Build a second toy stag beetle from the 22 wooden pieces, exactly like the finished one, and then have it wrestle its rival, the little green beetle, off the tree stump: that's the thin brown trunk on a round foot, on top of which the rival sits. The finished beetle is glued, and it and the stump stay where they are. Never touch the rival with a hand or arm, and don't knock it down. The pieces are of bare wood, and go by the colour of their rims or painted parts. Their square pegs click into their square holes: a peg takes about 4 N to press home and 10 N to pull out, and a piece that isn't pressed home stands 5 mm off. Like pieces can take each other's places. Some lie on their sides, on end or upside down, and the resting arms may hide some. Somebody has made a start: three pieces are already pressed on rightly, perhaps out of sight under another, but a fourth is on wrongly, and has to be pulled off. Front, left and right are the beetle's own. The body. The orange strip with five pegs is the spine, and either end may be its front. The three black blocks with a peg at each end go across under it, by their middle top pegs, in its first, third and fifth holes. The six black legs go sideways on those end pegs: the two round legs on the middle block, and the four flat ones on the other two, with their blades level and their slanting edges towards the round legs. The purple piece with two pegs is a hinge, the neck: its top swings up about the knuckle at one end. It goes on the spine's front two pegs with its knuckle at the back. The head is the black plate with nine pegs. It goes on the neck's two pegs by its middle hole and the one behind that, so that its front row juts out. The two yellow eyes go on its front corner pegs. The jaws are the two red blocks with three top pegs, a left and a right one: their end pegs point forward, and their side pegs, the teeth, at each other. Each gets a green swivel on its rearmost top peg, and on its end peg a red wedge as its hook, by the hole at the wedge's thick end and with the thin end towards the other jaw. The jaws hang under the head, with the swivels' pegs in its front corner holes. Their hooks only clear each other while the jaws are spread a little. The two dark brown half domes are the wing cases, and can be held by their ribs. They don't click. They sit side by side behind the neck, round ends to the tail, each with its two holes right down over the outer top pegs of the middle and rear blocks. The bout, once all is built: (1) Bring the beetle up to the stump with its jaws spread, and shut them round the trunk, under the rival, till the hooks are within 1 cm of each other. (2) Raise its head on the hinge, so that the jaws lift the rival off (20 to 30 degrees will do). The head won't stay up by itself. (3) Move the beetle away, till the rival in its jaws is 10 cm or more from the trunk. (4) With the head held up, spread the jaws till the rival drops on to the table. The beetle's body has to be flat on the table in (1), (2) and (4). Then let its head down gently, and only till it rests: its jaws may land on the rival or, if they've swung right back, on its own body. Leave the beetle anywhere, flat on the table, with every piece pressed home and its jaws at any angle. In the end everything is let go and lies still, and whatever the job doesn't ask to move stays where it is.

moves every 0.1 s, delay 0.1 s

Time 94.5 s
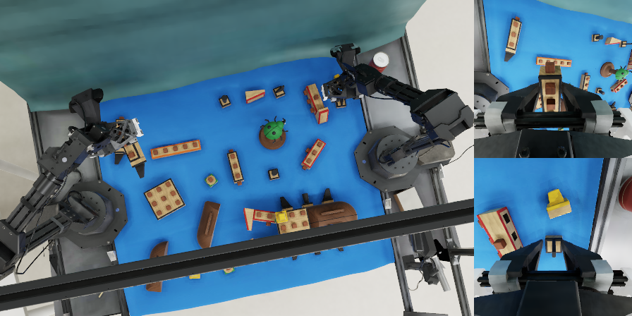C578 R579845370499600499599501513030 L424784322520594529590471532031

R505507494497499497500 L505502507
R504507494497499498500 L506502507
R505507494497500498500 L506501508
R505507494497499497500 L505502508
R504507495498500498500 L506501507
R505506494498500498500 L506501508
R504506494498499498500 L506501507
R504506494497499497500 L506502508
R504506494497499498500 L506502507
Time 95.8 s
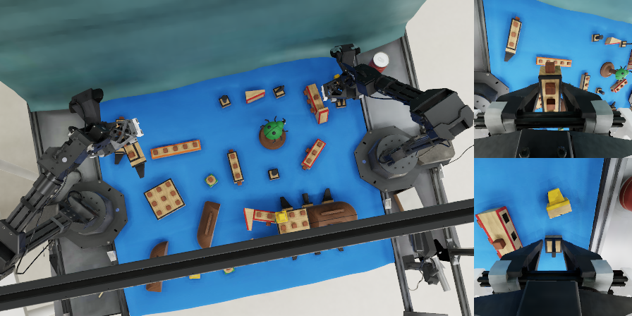C578 R579845370499600499599501513030 L424784322520594529590471532031

R504506494497500498500 L506502508
R504506494497499497500 L506502508
R504506495498500498500 L506501508
R504506495498500498500 L506501507
R503506495498500498500 L506501507
R504506494498500498500 L505502508
R504507495497500497500 L505501508
R505506494497499498500 L506501507
R504506495498499498470 L506502508
R504506494498499498470 L506502507
R504506495498500498483 L506501507
R504505495498500498495 L506500508
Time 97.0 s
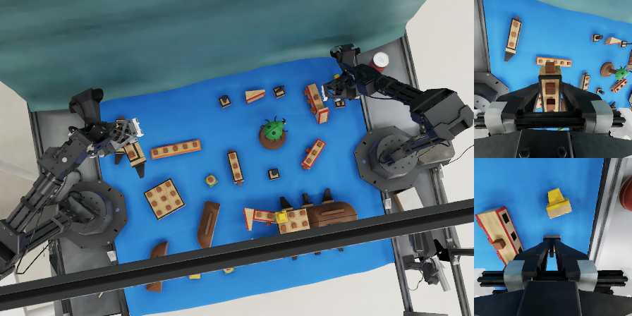C578 R579845370499600499599501513005 L424784322520594529590471532031

R504505494498499498495 L506501508
R504505495498500498495 L505501508
R503505495498500498495 L506502508
R504506495498500498495 L506501508
R504506495498499498495 L506501507
R504505495498499498495 L506501507
R504506494497500498495 L506500507
R504505495498499498495 L505501508
R504506495497500497495 L506501507
R504506495497500497495 L505501507
R504506494497500498495 L506501508
R504506495498499498495 L506500508
R504506495498499498495 L505501507
R504505495498500498495 L506502508
R504506495498500498495 L505502507
R503505495498499498495 L506501508
R504505495498500498495 L506501508
R504505495498500498495 L506502508
R504506494497499498495 L505501507
R504505495498500498495 L505501508
R504506494498499498495 L506501508
R504506495498500498495 L506501508
R504505495498500498495 L506501508
R504505496498500498495 L505501507
R504506494497499498495 L506501508
R504506494497499498495 L506501508
R504506494498499498495 L506502507
R504505495498500498495 L519498516504508502490
R504506495498500498495 L531496524507515503490
R503494495498499498495 L549495531511524504490
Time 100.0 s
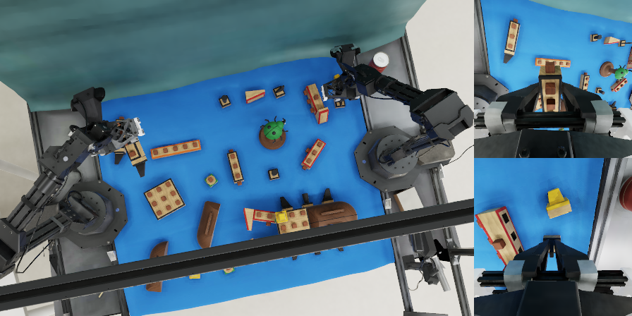C578 R579845370499600499599501513005 L426783323521593530592471527031

R503483495498500498495 L558494534515529504490
R502466497 L569497533517533505490
R501455501 L576499530518534505490
R494442500500499502495 L581502525519534505490
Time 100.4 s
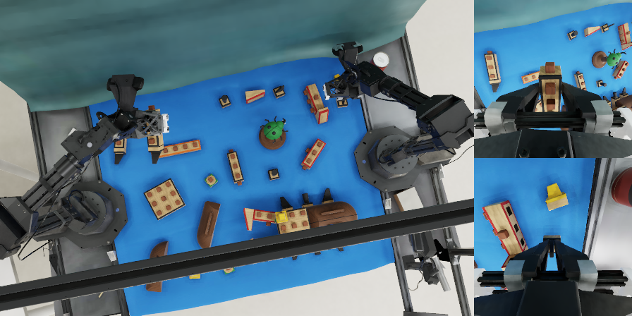C578 R580837369499600498599501514005 L444782333527589535596475488031

R488435499501498504495 L583504520520534504490
R468438491503495512495 L584507513520533504490
R450444485505492520495 L584508508520533503490
R439450476506489525495 L583510501520532503490
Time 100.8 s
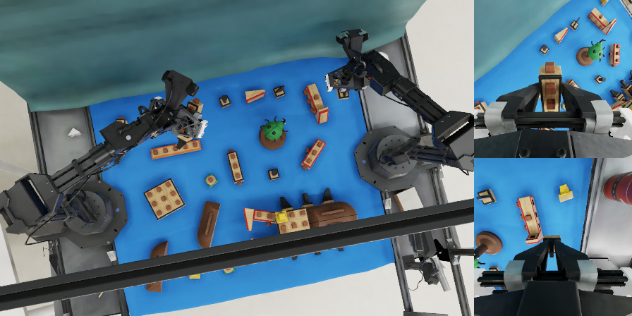C578 R573816367489599501598510516005 L470784339538583541583489446031

R437451472505489527495 L580510495519531502490
R439451467504489528495 L573511490517528501490
R442449464503488529495 L567510488516525500490
R449449460501489529495 L556509488514520499490
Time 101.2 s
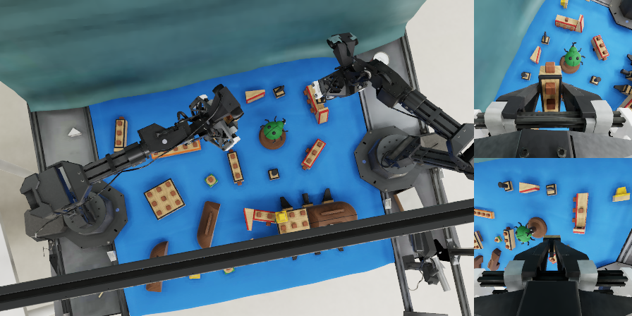C578 R553798356457590503587540530005 L494789336549577541558506419031

R454448458500490528495 L550507488513518498490
R461450458499490526495 L541505488511515498490
R466453460498491524495 L535503490509512498490
R469472470498493517495 L524500493505507497490
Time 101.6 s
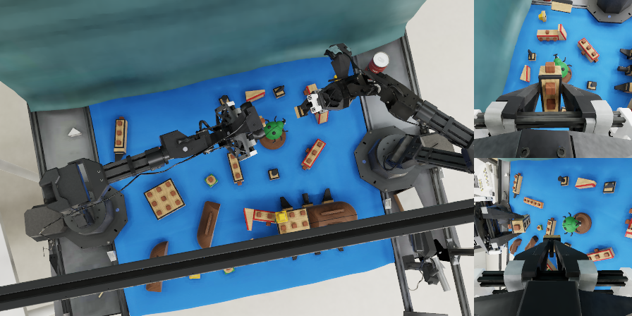C578 R539781341430571496564566539005 L508793332556573539540517410031

R469490478499495512495 L515498497503504497490
R472508489500497506495 L510496499502502497490
R476520494 L509495501502501497490
R485520499 L509497500502501497490
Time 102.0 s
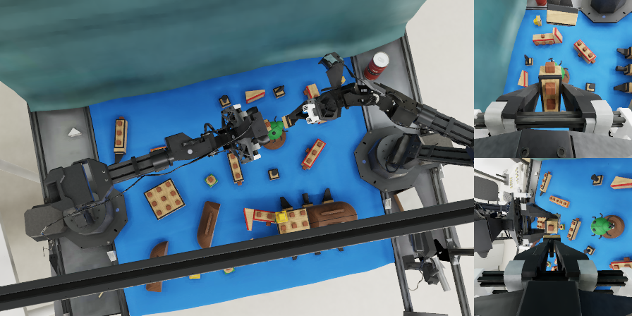C578 R530775333420559491551575542005 L510794331558572539537519409031

R492515500 L509496500501501497490
R496511501 L508497500
R496511501499500497495 L508497500
R496510501 L508496501
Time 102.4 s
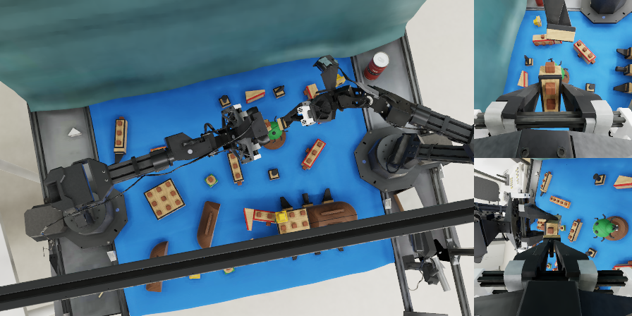C578 R528777333419558491550576541005 L510794331558572539537519409031

R497510500 L508496501502501498490
R497509501 L509496500502501498490
R497508501 L508496500502501497490
R497509501 L509496500501501497490
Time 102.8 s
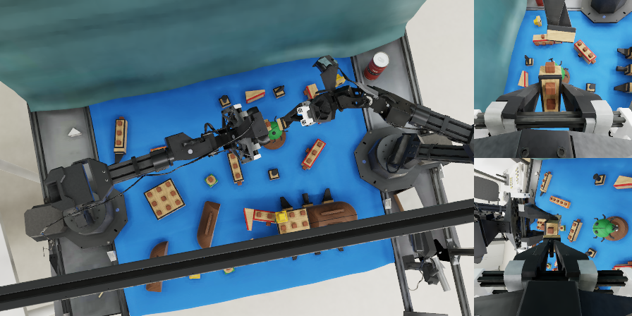C578 R528777332419559491550576542005 L510794331558572539537520409031

R497509501 L508496500501501497490
R497509501 L508496499
R497510501 L508496500501501497490
R497510501 L508497500
R497510501 L508497499
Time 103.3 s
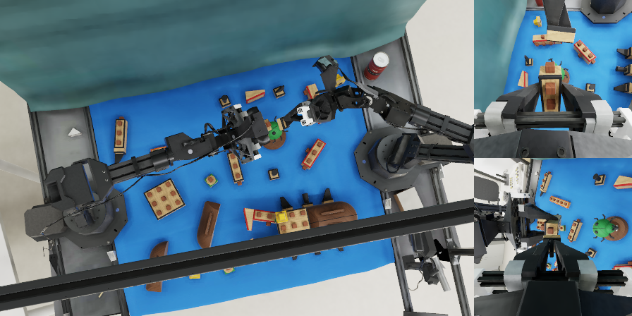C578 R528777332419559491550576542005 L511794331558572539537519409031

R497509501 L508495500502501497490
R497509501 L507497501
R497509501 L508497500
R498507501 L507496500
R498507501 L507498500
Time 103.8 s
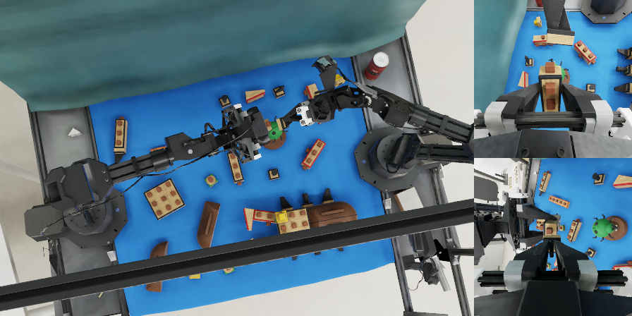C578 R527778333420559491551575541005 L511794331558571539537520409031

R498507500 L507497500
R498506501 L507497500
R498505500 L507499499
R498506500 L507497500
R498506501 L507496500
R498507500 L507496499
R496507501 L507496499
R493507501501501499495 L507497500
R491507502 L507497499
R491507501 L507498499
R490505502501501500495 L507498500
R490504502 L508497500
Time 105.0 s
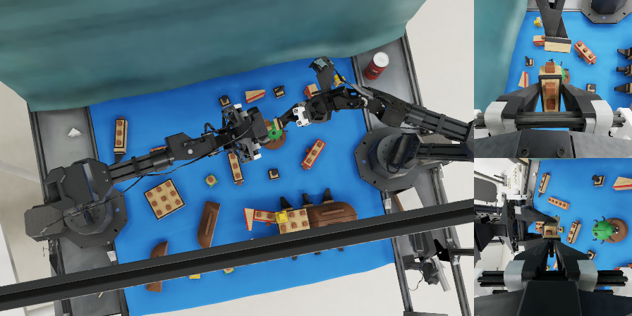C578 R525779333420559493552575542005 L511794331558571539537520409031

R489505501 L507498500
R490506500 L506496500
R491503500 L505497500
R493503499 L505497500
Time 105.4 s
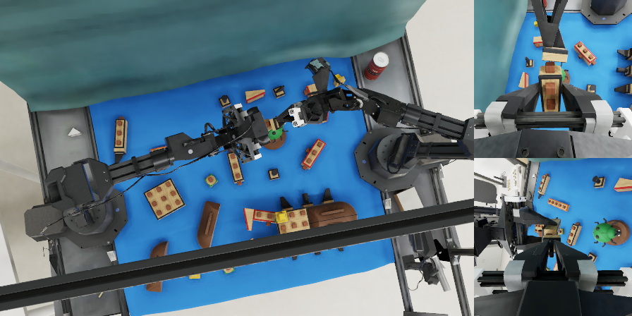C578 R523781333420559493552575542005 L511794332559571539537520409031

R492503500 L506498500
R492501501 L505498500
R493498503 L505498500
R492497504 L507496500
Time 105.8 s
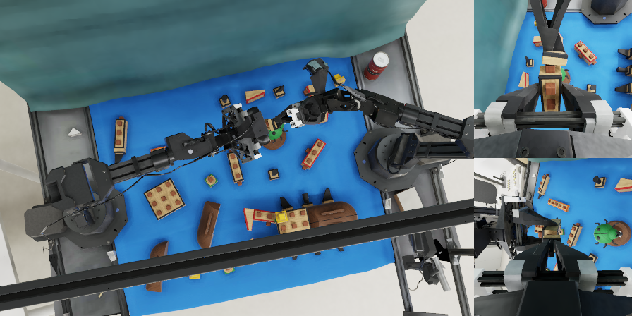C578 R522781333420559493552575542005 L511794332558571539537520409031

R492496505 L507497499
R492497507 L507496498
R492496507500499501495 L507497498
R492496507 L507496497
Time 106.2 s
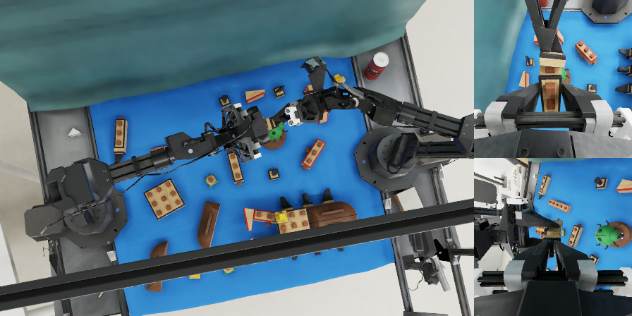C578 R521780334420559493552575542005 L511794332558571539537520409031

R492496509 L507497497
R493496509501500499495 L507497498
R493496507501499497495 L508496495
R493497505500498495495 L508497495
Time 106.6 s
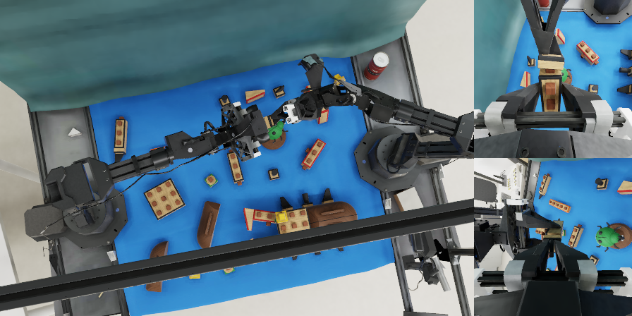C578 R520780335421560491552574542005 L510794333558571540538521410031

R494497505500499495495 L509497494
R494499504500499495495 L509496493
R494498503500498495495 L509497493
R494499502500498494495 L509497492
